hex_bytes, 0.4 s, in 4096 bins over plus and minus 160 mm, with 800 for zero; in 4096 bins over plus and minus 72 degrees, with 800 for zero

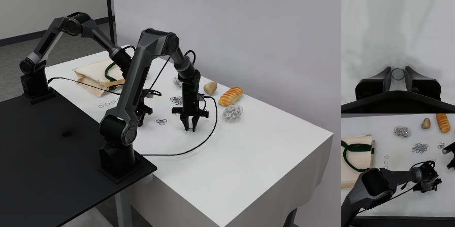R 78 714 1063, 5 100 -2, -95 5 32, 21. L -135 714 1102, 3 100 -1, -86 3 51, 21. Camera 727, 0 52 85, 100 0 0

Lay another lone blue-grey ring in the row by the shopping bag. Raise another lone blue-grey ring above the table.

8159236247E77FE809E307BF9656157FC802801E53
